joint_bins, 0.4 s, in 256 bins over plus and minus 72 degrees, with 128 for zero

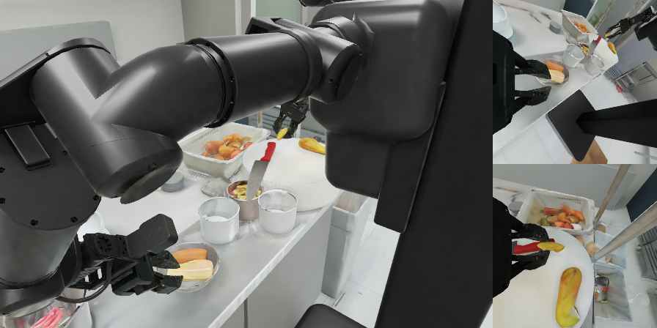R joints 14 -49 16 -137 -109 -34 -79, 372 -311 177, 46 -14 -88, -88 -20 -43, 21. L joints -17 95 -64 -86 -13 -60 -11, 203 360 145, 4 -69 -72, -80 41 -44, 20. Camera -227 663 685, 54 -69 -48, -79 -61 -1

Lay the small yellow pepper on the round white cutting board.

142 123 128 119 128 124 133 39 128 128 128 128 128 128 128 56
